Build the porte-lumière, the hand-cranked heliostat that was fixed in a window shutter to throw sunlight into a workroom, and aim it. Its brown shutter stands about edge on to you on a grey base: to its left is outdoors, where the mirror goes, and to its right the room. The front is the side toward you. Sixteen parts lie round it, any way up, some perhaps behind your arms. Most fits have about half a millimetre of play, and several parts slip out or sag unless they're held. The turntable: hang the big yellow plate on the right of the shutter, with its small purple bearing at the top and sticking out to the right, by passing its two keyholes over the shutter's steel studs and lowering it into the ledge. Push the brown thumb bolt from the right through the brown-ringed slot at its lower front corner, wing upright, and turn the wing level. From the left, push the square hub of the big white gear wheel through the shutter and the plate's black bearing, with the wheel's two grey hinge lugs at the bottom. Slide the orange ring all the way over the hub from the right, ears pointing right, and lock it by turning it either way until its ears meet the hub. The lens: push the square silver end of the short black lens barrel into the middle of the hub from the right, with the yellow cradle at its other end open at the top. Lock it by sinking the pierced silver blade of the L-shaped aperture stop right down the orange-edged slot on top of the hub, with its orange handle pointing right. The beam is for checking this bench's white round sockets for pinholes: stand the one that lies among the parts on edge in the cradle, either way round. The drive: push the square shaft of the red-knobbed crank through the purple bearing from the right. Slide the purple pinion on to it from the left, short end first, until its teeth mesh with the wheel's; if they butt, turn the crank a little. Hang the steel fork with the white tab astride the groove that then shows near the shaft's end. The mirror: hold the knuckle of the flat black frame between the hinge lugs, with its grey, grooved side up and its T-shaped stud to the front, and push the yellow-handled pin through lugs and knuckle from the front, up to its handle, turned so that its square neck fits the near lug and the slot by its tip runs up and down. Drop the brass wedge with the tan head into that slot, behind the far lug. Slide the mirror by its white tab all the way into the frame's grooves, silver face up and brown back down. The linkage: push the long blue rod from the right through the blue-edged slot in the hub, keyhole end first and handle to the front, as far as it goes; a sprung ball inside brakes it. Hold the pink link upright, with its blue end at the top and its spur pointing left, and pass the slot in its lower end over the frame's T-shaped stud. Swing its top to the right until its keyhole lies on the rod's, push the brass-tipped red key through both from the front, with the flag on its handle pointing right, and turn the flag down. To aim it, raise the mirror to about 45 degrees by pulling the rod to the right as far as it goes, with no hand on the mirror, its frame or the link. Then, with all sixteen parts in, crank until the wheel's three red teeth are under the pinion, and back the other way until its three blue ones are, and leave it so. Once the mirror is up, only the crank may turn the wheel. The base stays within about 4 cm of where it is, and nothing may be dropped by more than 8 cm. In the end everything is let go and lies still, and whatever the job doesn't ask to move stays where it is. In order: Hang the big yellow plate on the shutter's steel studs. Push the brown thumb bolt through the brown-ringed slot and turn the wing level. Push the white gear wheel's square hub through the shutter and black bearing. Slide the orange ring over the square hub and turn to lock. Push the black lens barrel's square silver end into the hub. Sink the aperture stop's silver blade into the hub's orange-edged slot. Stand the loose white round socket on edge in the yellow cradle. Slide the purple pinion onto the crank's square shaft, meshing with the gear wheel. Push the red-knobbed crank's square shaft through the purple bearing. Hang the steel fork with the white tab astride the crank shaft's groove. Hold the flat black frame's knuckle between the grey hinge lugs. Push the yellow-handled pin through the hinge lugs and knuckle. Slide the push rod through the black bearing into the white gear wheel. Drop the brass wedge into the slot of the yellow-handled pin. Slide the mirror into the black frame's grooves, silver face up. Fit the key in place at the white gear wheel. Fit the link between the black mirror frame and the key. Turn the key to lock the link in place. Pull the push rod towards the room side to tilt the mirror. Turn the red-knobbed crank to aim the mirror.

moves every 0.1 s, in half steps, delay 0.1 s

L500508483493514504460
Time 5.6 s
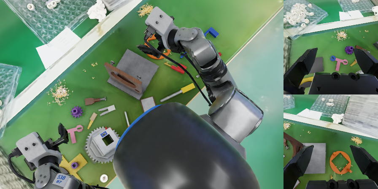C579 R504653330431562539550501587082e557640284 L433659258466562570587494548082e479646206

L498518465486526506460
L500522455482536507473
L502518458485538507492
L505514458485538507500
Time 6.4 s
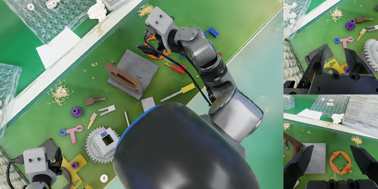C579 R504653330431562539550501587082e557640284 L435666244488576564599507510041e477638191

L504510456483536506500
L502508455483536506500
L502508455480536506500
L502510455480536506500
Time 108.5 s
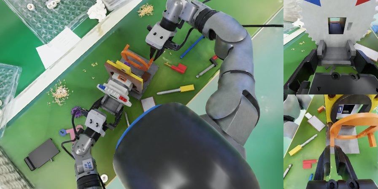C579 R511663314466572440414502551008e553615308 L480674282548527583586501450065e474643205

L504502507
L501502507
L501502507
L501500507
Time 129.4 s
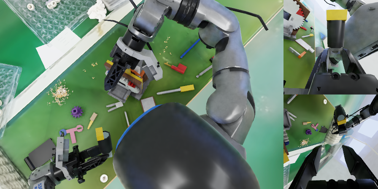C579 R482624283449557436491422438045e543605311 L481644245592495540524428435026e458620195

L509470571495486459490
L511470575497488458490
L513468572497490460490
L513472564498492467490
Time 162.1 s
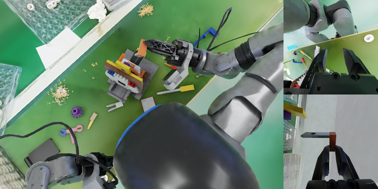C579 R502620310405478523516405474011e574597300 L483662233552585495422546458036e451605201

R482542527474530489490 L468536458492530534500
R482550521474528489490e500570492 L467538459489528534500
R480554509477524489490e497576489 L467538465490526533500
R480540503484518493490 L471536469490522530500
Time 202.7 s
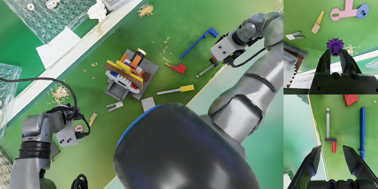C579 R568677321478596485441499581047e574601300 L446673274496596526401500485018e449611225

hold
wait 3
R500512500501500499500
R501524499501502496500
R501532499
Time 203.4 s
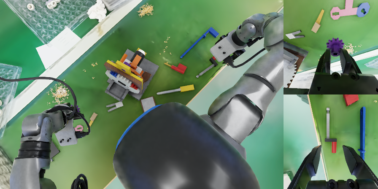C579 R568678321478596485441499581047e574601300 L446673275496596527401500485018e449611225

R500534500503500494500
R499532501
R497532500
R497528500
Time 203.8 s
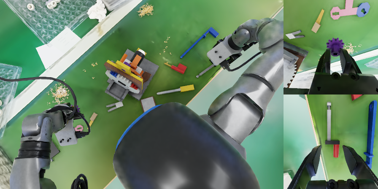C579 R568684320481597486442500581047e574605300 L446673275496596527401500485018e449611225

R496522501
R497514503
R496512501
R496508501
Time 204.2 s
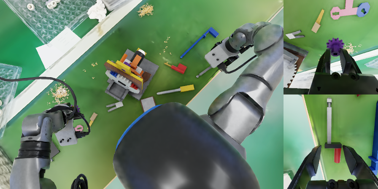C579 R568688320481597486442500581047e573608300 L446673275496596527401500486018e449611225

R496504501
R497502500500500500460
R497502500500500500460
R496502499499500501468
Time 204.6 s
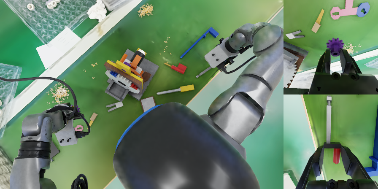C579 R568688320482597486442500581034e573609300 L446673275496596527401500486018e449611225

R496502499499500501468
R496502499500500503468
hold
R497502500
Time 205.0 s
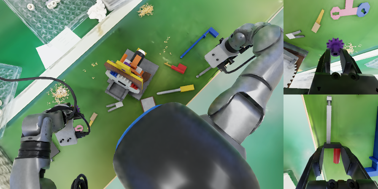C579 R568688320482597486441500581034e573609300 L446673275496596527401500486018e449611225

R497490500
R497478500
R499458496
R501442499
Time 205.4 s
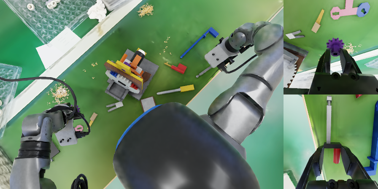C579 R568686320481597486441500581034e573607300 L446673275496596527401500486018e449611225

R497458497
R491482494
R496496496
hold
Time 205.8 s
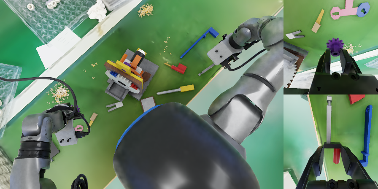C579 R568681320481597486441500581034e574601300 L446673275496596527401500486018e449611225

R503496503
R503496503
R501496501
hold
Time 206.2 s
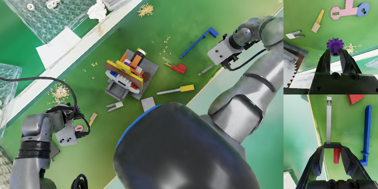C579 R568680320481597486441500581034e574600300 L446673275496596527401500486018e449611225

hold
hold
hold
R483496506513502510490 L513496501503490489490
R466490512526502520490 L527492504505480474490
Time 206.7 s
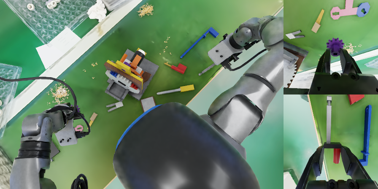C579 R568680320480597487442499581034e574600300 L446673275497596527401501485018e449611225

R449486515533498527490 L540490505508474463490
R438484515533494532490 L541490504510472459490
R427480515533490535490 L542486505510472459490
R421474515533488535490 L541484507510472459490
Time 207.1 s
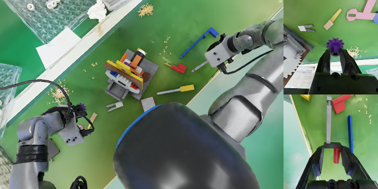C579 R560678322465594505445475580034e575596299 L452671275511594531406520472018e449612223

R415470512533486535490 L540482508512472459490
R414468511531484536490 L538480507512472459490
R414462508530484538490 L537476508512474459490
R412458506530482538490 L540474511514476457490
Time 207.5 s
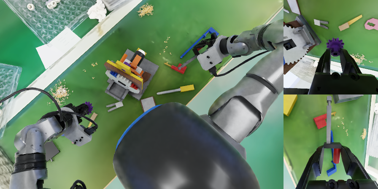C579 R547673325446582518448450569034e575595299 L458669276526588540419542459018e449613219

R411454502529482539490 L537472511514476457490
R412452504530482538490 L535470510514474457490
R412448501529482539490 L533466510514474457490
R415444501530482541490 L530466510514474457490
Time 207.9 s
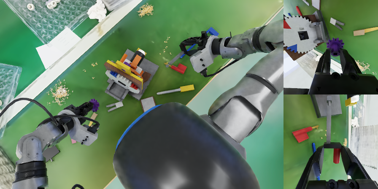C579 R534666325429565525455430555034e575595299 L463665277538577551438562452018e450615215

R418442501530482541490 L527464510514474457490
R421440501533482541490 L526462508514474457490
R424436501534482539490 L521462507514474457490
R426434501536484538490 L520462505514472457490
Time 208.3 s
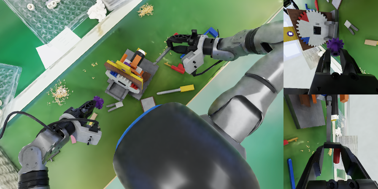C579 R522658326415544528468413538034e574597300 L467660278546563563463577449018e451616210

R431436502536484538490 L517462505512472459490
R432436503539486538490 L517460503512472459490
R434440508541488535490 L516460504512472459490
R435442512544490532490 L514464500511472457490
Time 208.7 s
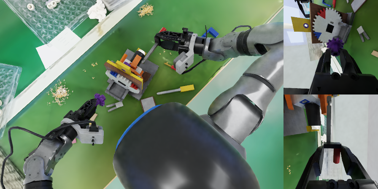C579 R512650326406521527484403519034e573601301 L469655279546548575490586450018e452616205

R455456509531494522490 L510474501508482472490
R465466499523496517490e499522499 L510476498505480472490
R466472489516498513490e501520496 L513472498507478467490
R467474490513496513490 L517470494507472459490
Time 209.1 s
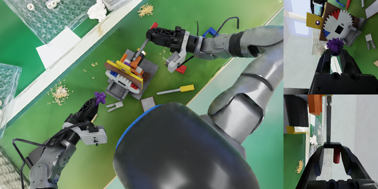C579 R506646327404508528493400504034e572605301 L470650279543536583512588455018e453616201

R476474496510496510490 L520468494510472459490
R484478499507496507490 L520472491507474462490
R486480500507498507490 L520476494505478469490
R486480500506498506490 L517482494504482473490e513506479
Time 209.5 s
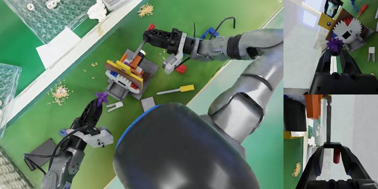C579 R504646326404506527494400502034e572607301 L473646278536524590537585463018e455616196

R486478500504496507490 L514488494503486480490e511508483
R489484497503496506490 L513490501503492486490
R493490499 L516490507501496490490
R497494500 L518496507498496490490
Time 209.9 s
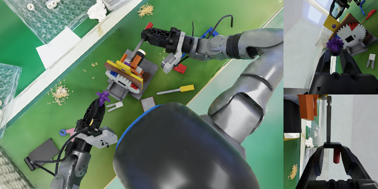C579 R503644326404504526496400500034e572607301 L475644278530519593547582468018e457617194

L516498504499496493490
L513500501499498493490
L508502497
L510502496
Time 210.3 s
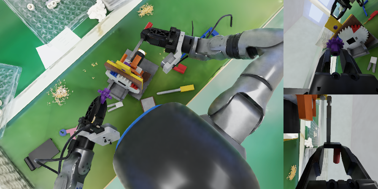C579 R502643326403503526497400499034e572607301 L476643279528518594549581470018e457618195

L510502496
L510502496
L507502496
L504502496
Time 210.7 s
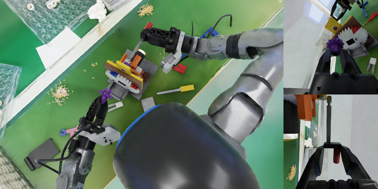C579 R502643326403503526497400499034e572607301 L476643279529517594551581469018e457618195

L503502497
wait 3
R500498500
R500494497
R499492496
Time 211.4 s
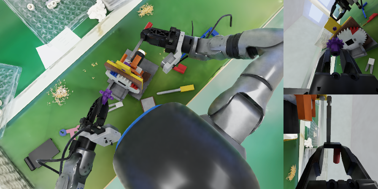C579 R502643326403503525497400499034e572607301 L477643279529518594551580469018e457618194

R500492494500498500490
hold
hold
hold
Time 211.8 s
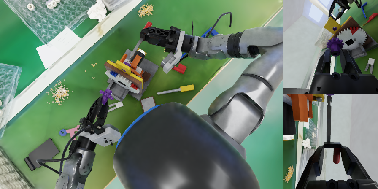C579 R502641325403502525497400498034e573605301 L477643279529518594551580469018e457618194

hold
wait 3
R499500499
R497500494
R496500493
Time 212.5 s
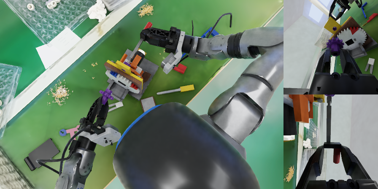C579 R502641325403502524497400499034e573605301 L477643279529518594551580469018e457618194

R496500493
R497500494
R497500494
R497500494
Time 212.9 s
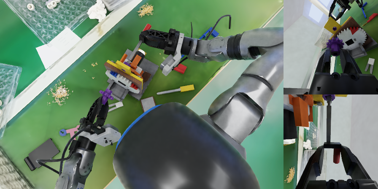C579 R501641323403502524497400499034e573605301 L477643279529518594551580469018e457618194

R497500494
R496500493
R494500492
R491500486
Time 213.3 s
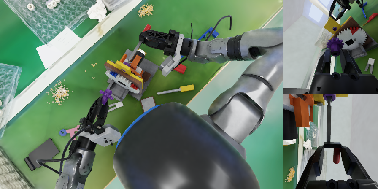C579 R501641323403503526497400499034e573605301 L477643279529518594551580469018e457618194

R489500483
R490500485
R489502480
R487502476496496501490
